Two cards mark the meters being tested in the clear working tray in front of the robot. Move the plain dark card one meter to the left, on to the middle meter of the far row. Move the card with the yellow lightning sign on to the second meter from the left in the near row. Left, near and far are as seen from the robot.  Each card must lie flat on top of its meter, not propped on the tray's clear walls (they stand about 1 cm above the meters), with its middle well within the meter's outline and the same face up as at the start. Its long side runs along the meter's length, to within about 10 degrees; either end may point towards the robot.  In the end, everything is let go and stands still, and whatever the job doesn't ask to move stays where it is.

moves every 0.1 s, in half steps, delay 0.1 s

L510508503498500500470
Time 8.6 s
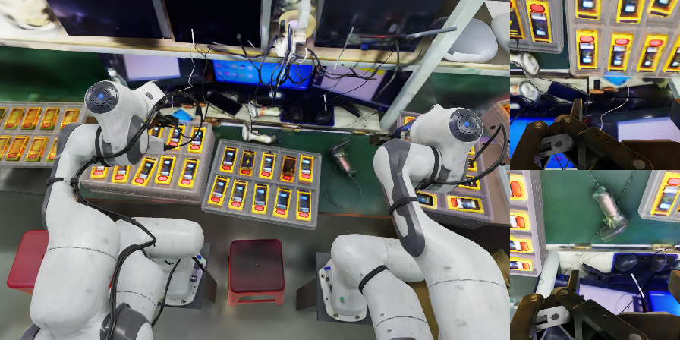C562 R608694373504589544400501508088e584647227 L429692389504588547400501507088e432648239

L521516506496500500470
L544534511492502501472
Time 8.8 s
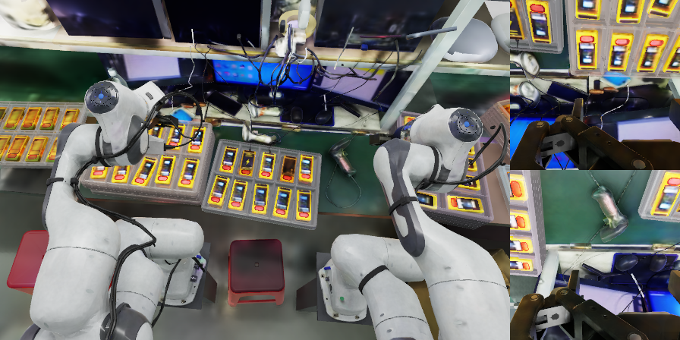C562 R608694373504589544400501508088e584647227 L429693389504588546400501507068e432647239

L564548516490502501489
L573550520490502499500
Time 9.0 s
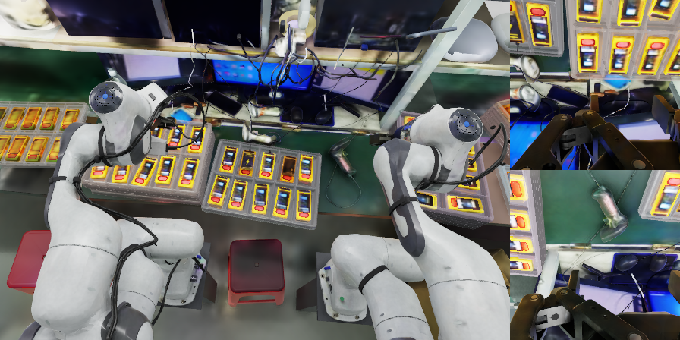C562 R608694373504589544400501508088e584647227 L432696389503590544400500507058e432646240

L579554525488502499500
L582556527488502497500
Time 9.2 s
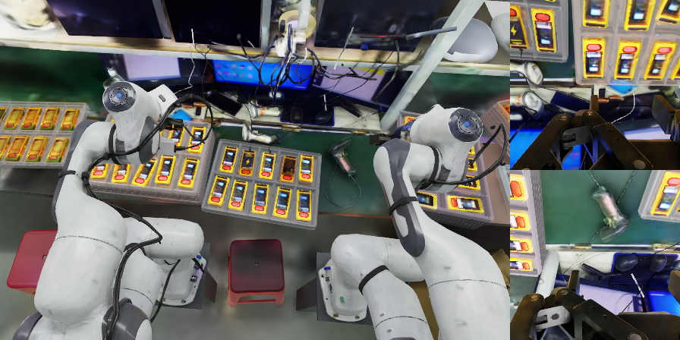C562 R608694373504589544400501508088e584647227 L438700390503591541400499508058e431643243

L586558528488502497500
L569546524490500497500
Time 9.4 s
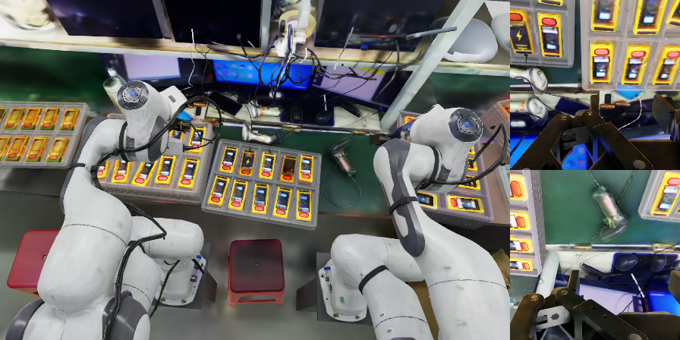C562 R608694373504589544400501508088e584647227 L443705391503592538400499508058e431639247

L571546524490500497500
L573548523490500497500
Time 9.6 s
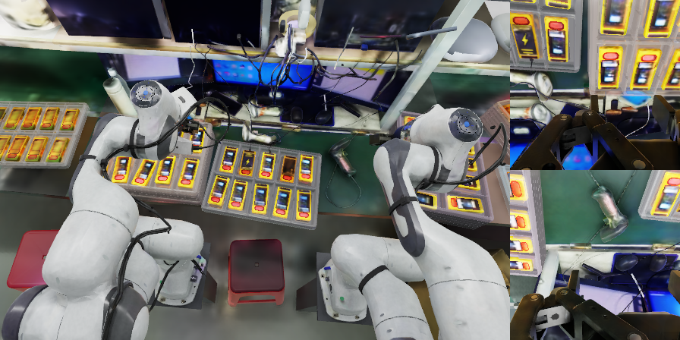C562 R608694373504589544400501508088e584647227 L448709392502594535400499508058e431637251

L581550525488502497500
L569538522490502499500
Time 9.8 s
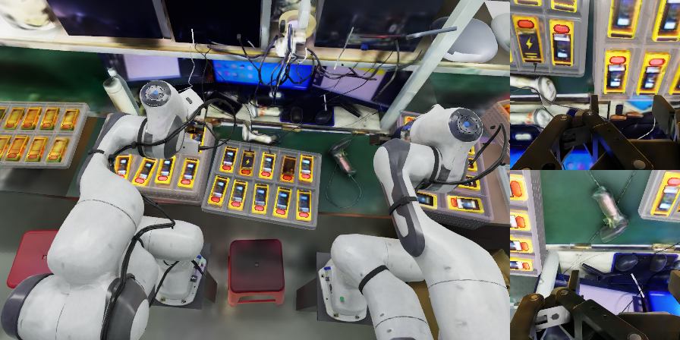C562 R608694373504589544400501508088e584647227 L452713393502594533400499509058e431634255

L574540525490502499500
L578542529488500497500
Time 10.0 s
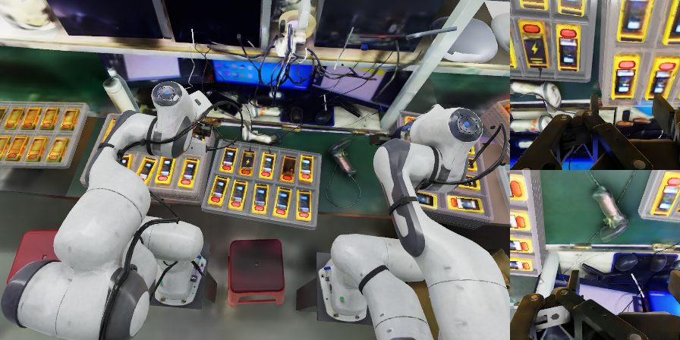C562 R608694373504589544400501508088e584647227 L456716394502595530400499510058e432631259

L586548530488500497500
L572538526490500497500
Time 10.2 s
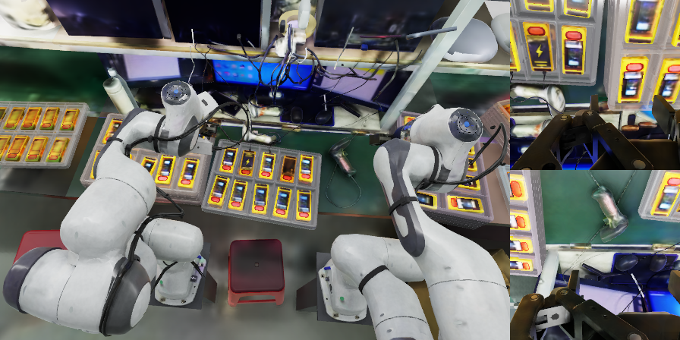C562 R608694373504589544400501508088e584647227 L461719395501596528400498510058e433628264

L574544527488500497500
L576546527487500495500
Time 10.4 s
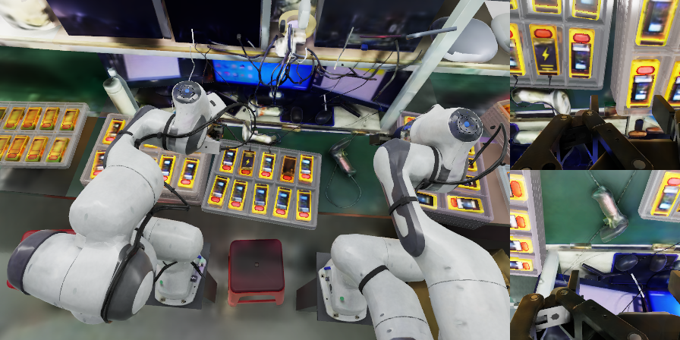C562 R608694373504589544400501508088e584647227 L464722396501597526401498510058e434626268

L584552528485502496500
L572542526490502497500
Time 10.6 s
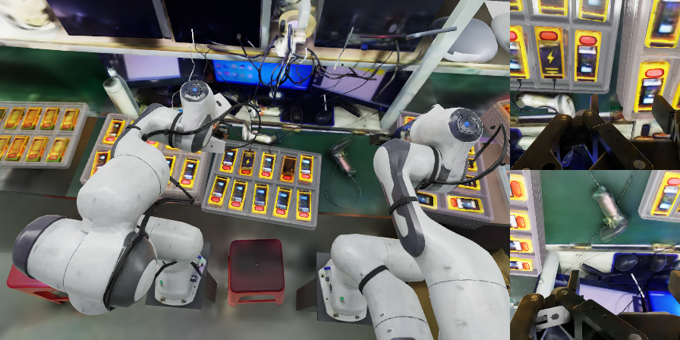C562 R608694373504589544400501508088e584647227 L470727397501597522401499511058e436624275

L574548525488500497500
L578552525488500497500
